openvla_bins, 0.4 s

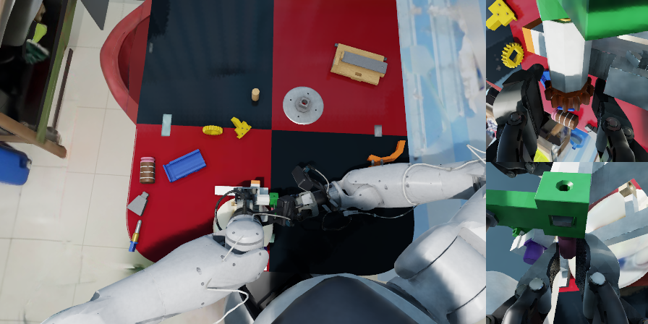R 90 143 860, -96 28 5, -11 -50 86, 13. L 4 100 839, 1 -30 95, -3 95 30, 41. Camera 994, 0 -22 -97

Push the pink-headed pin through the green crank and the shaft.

127 127 128 128 125 133 0 128 128 128 128 128 128 1
